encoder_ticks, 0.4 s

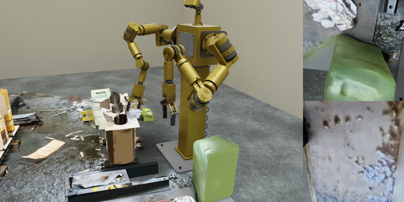R joints -4 94 -46 -87 61 50 -157, 377 -190 366, 33 8 -94, -91 -22 -34, 78. L joints 37 53 -62 -111 -70 135 -66, 359 476 558, -2 1 -100, 1 -100 -1, 91. Camera 896 1678 1161, -32 -88 -34, -94 34 0
1999,3120,1524,1060,2747,2619,264,78,2466,2655,1341,790,1254,3581,1302,91

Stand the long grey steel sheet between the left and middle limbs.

1999,3117,1525,1056,2745,2618,265,63,2467,2657,1342,789,1256,3580,1299,91
